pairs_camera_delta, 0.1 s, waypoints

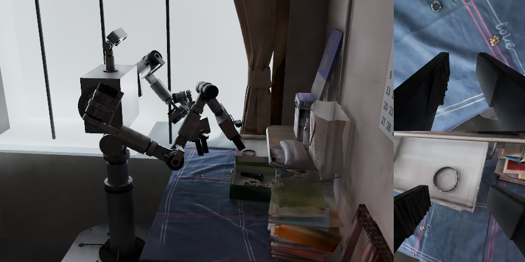R 174 45 1734, 52 71 48, 13 49 -86, 71. L 32 104 2099, 23 96 17, -60 28 -75, 32. Camera 921, 0 -94 -34

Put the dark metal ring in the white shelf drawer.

R: position x=-38 y=+25 z=-69 rotation rx=-6.8 ry=-5.9 rz=+3.0 grip=-1 | L: position x=-80 y=+45 z=-35 rotation rx=+0.2 ry=+2.5 rz=+1.6 grip=+1
